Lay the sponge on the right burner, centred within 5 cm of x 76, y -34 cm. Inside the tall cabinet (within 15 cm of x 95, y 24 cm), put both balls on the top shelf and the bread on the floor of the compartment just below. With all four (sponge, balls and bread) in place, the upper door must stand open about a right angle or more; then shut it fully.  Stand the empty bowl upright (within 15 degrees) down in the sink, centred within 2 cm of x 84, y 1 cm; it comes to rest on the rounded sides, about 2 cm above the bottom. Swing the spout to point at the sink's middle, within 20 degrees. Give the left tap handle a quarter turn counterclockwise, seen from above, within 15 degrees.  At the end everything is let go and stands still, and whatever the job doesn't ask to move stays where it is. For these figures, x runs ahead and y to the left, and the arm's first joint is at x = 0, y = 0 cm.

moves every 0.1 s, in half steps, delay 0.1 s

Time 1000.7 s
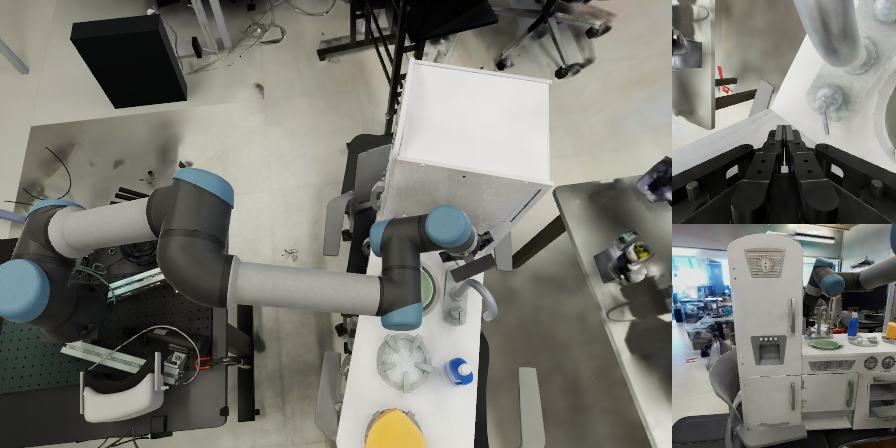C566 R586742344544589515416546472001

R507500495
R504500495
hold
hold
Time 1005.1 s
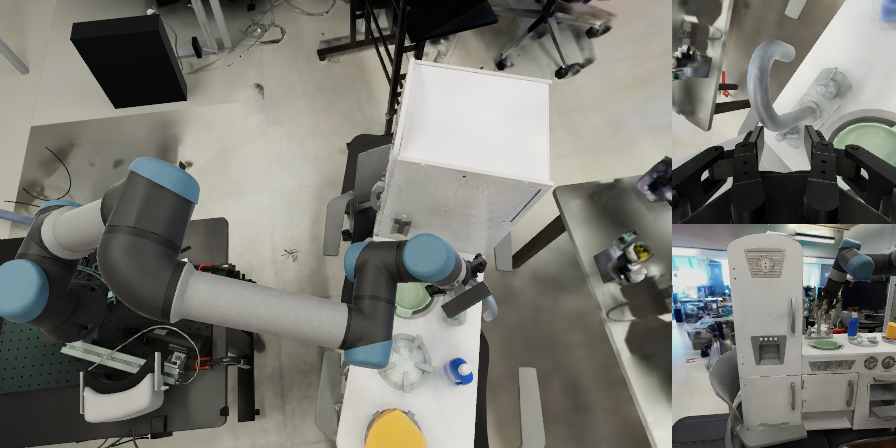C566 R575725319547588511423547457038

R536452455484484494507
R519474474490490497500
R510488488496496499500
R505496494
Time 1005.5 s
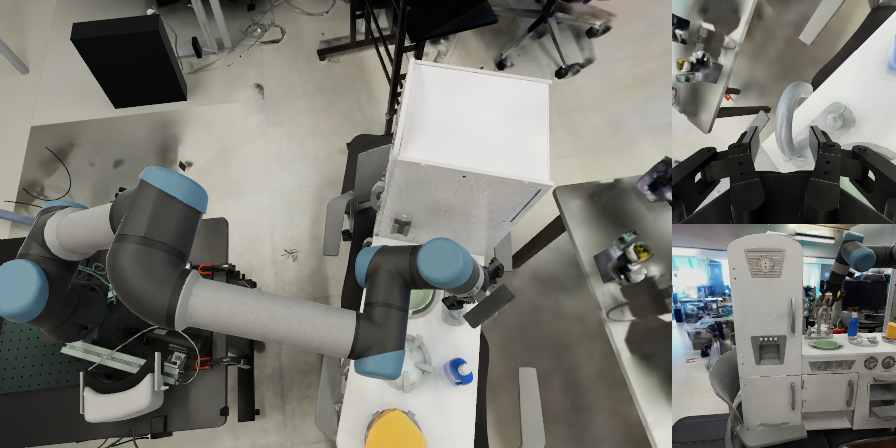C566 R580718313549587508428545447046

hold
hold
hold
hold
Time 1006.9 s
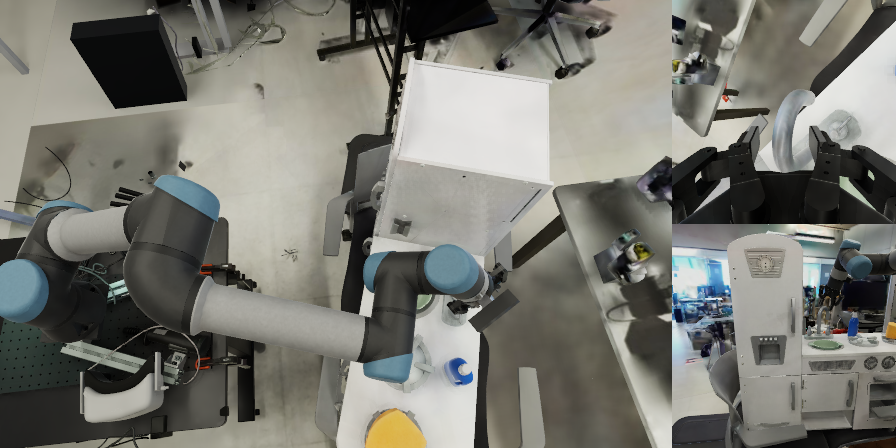C566 R584724312549587508428545447046

R496518499517530501500
R483508496524542502500
R473504495530552505500
R465496494533556504500
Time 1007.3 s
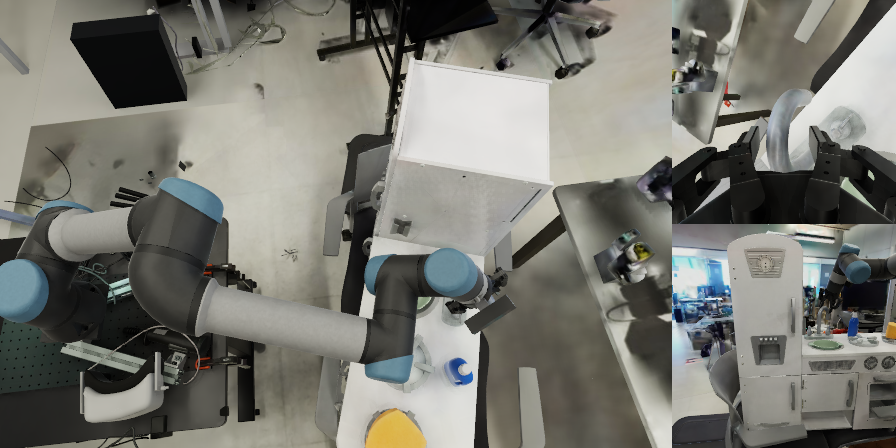C566 R584728312549587508422548460046

R463492494533558504500
R464490499533560504500
R467490501533560504500
R472490505534560503500
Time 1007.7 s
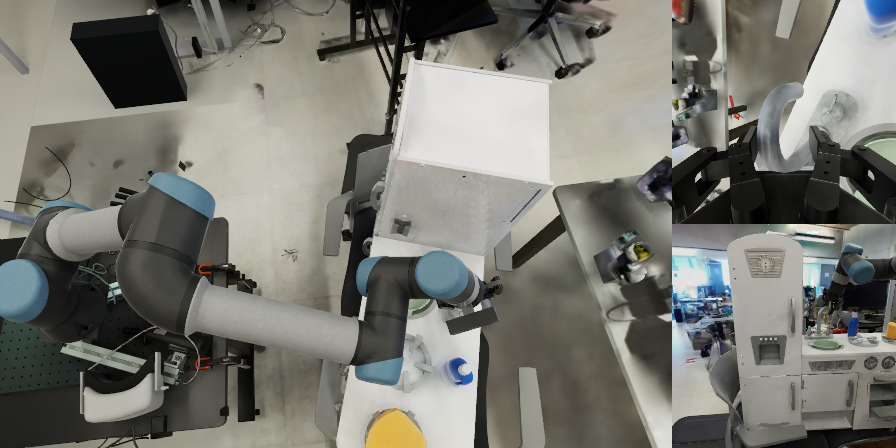C566 R580729311549587508415549483046

R474490506534560503500
R475490508534560503500
R477490509533560504500
R478490510533560504500
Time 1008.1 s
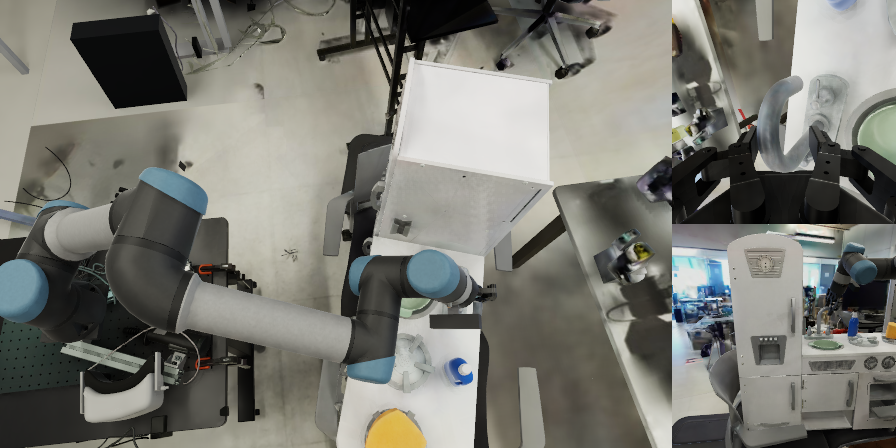C566 R577729312549587508413547516046

R478490513533558504500
R479490516533558504500
R480490517533556504500
R480490520531556503500
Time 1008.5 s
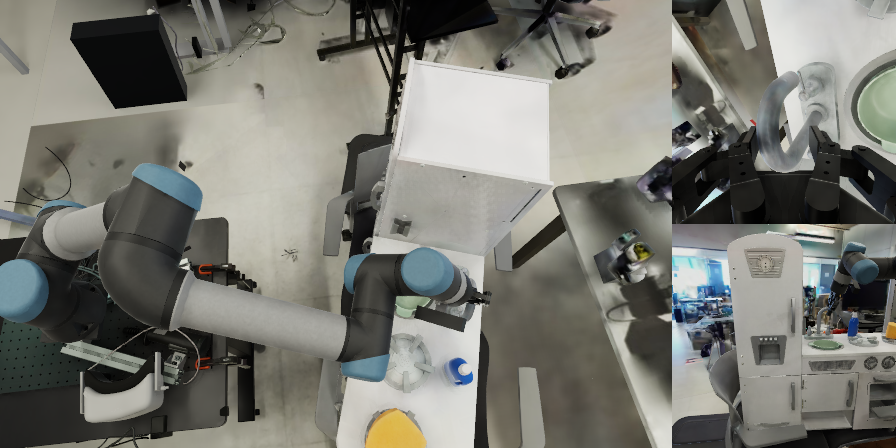C566 R575729313549587507418542539046

R482490521531554503500
R483488523531554503500
R483488523530552502500
R485488524529550503500
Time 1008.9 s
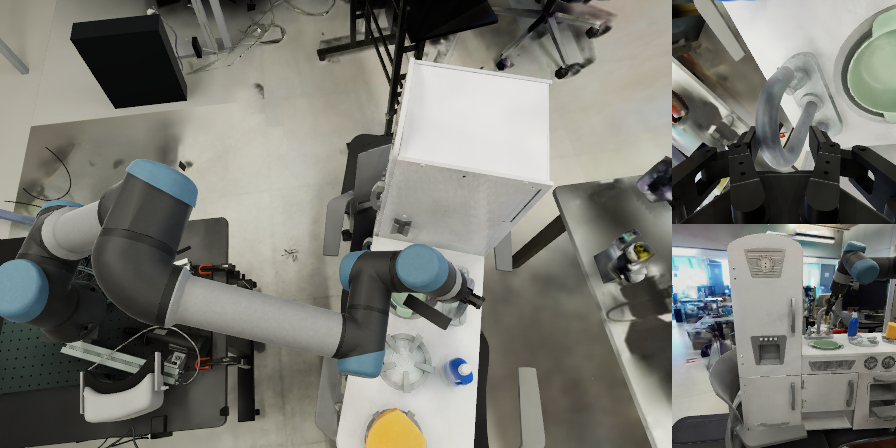C566 R573729315549587508430534562046

R486490525529550503500
R486490525529550503500
R488490527529548503500
R489490528527548502500
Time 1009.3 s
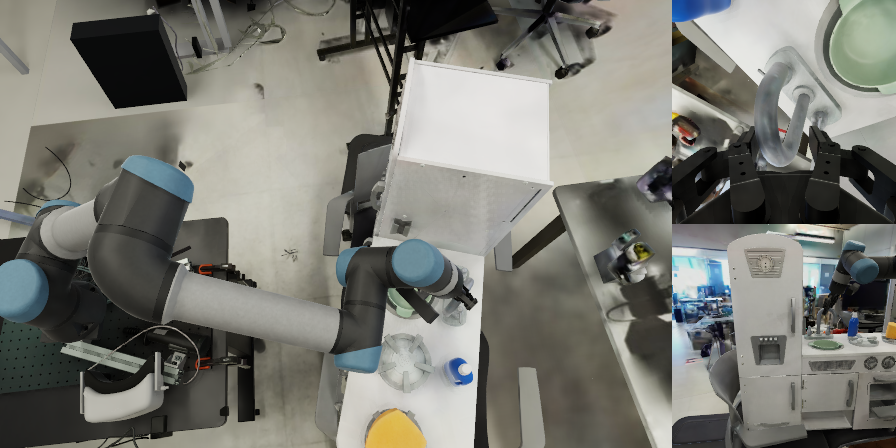C566 R571729317549587508446523581046

R489490528527548502500
R492490528526548504500
R494490529526546504500
R497490529526546504500
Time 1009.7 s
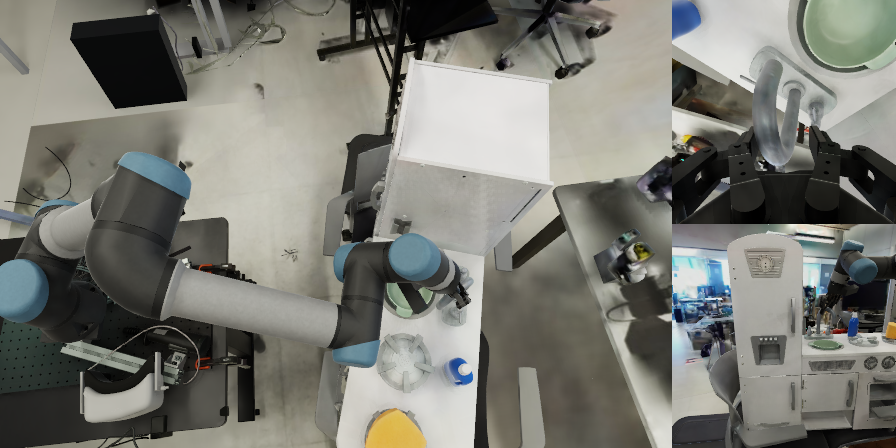C566 R570729319549587508461514591046

R497490529526546504500
R498490530527546502500
R499488528527546502500
R502488528527546502500
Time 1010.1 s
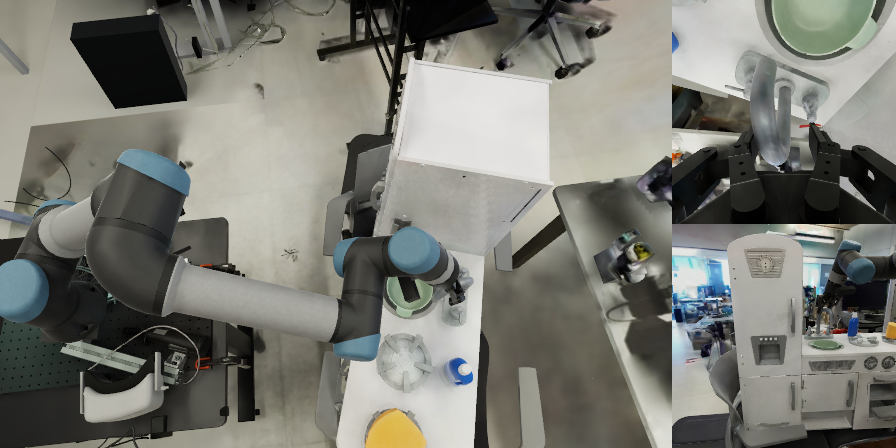C566 R570729322549587508479503598046

R502490528526546504500
R505490528526546504500
R506492526526546504500
R508494525524544502500
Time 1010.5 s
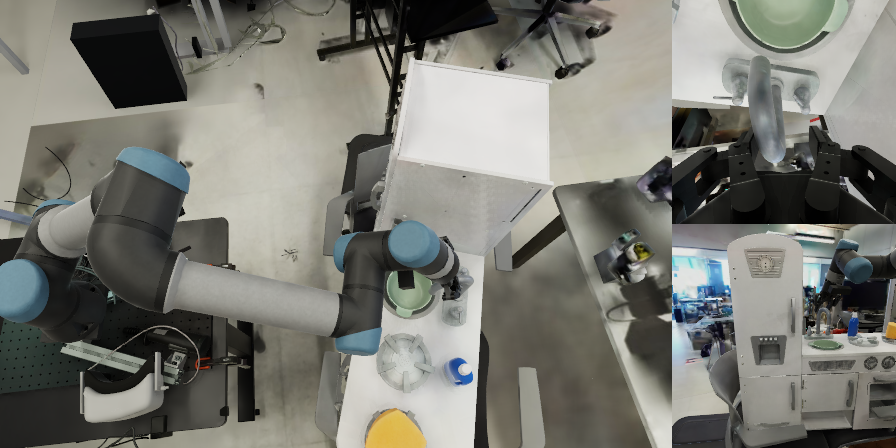C566 R570728325549587508499492600046

R508496525524542502500
R507498522520534501500
R506498518517528501500
R492478512512518502506
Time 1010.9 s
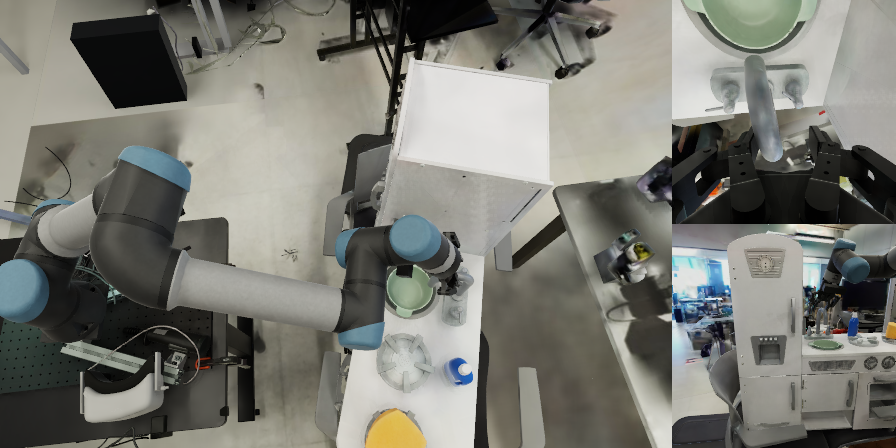C566 R571727327549587508516482597046

R479456506507512501506
R459426502504506501521
R444398497503504500521
R437386497501502498534
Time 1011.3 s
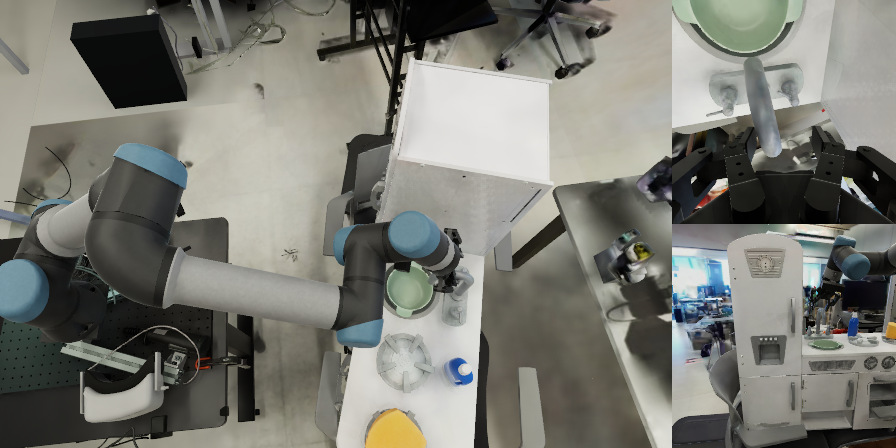C566 R569724328549587508522479595052

R434382494500500500533
R449408496500500500520
R464436499500500500518
R479460500
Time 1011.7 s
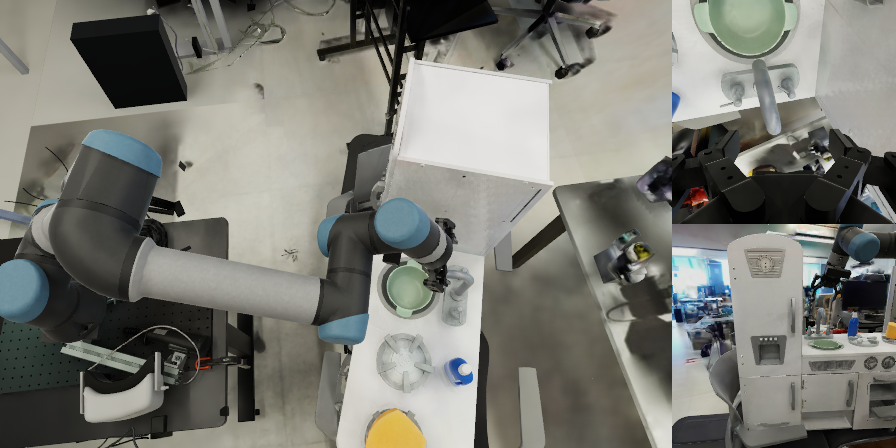C566 R563712327549587508523479595083

R487476500
R492484501
R494488500
R496492502
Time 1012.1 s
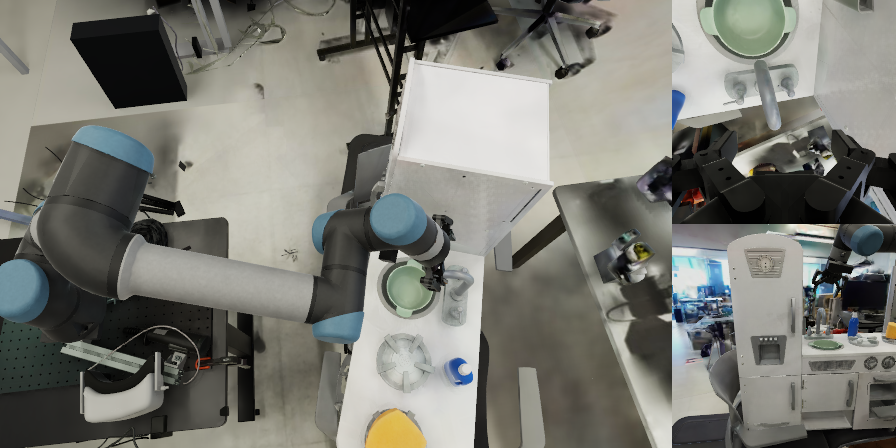C566 R561709327549587508523479595085

R497494500
hold
hold
hold
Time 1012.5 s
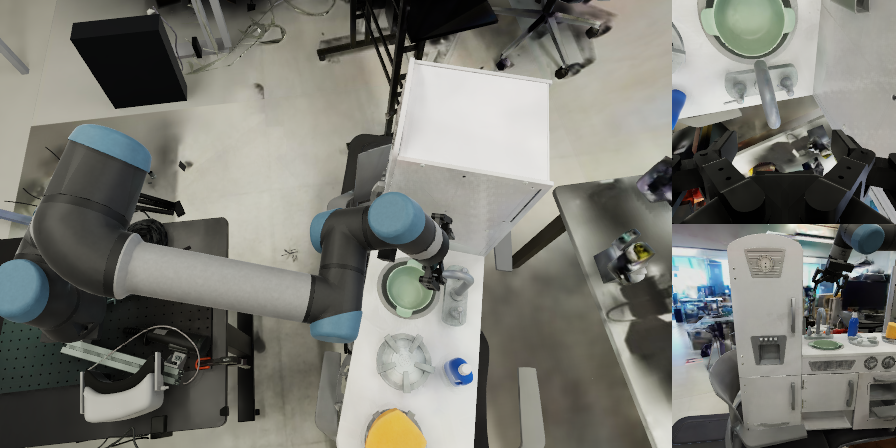C566 R560708327549587508523479595085

hold
hold
hold
hold
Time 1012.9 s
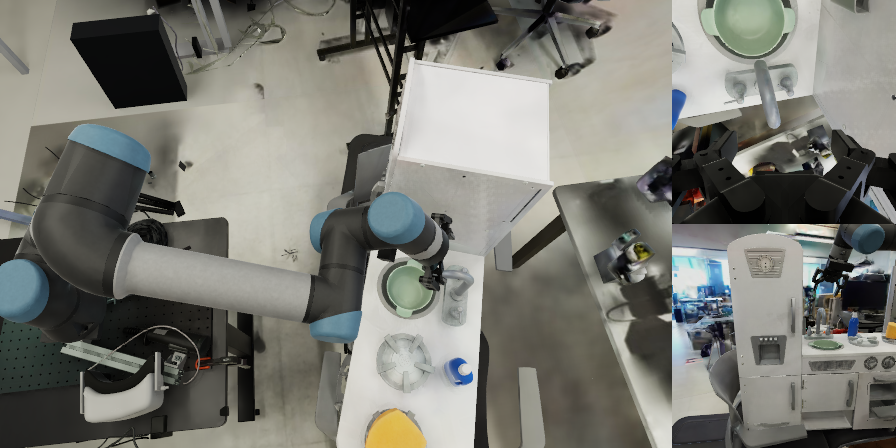C566 R560708327549587508523479595085

hold
hold
hold
hold
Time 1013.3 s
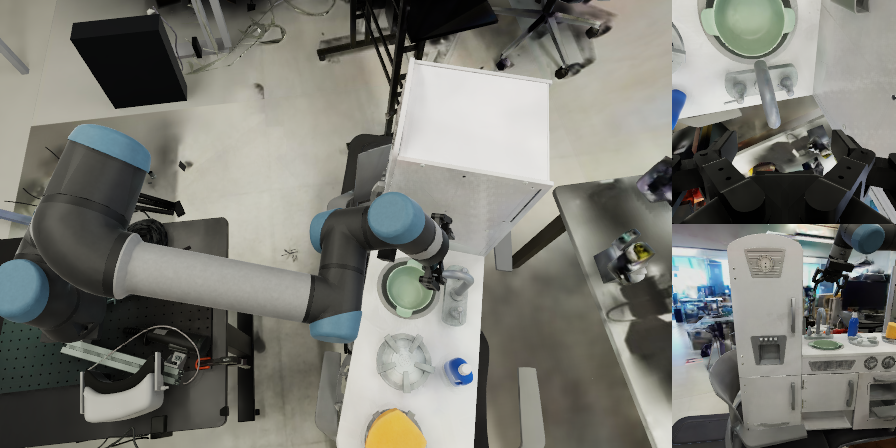C566 R560708327549587508523479595085

hold
hold
hold
hold
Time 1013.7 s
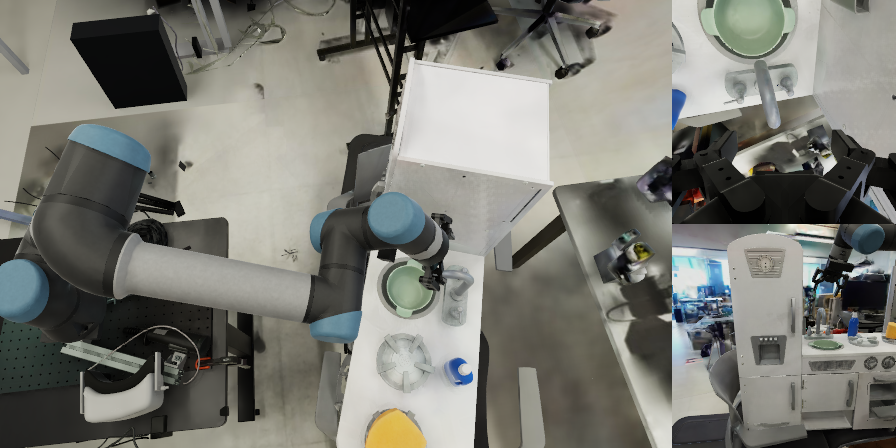C566 R560708327549587508523479595085

done
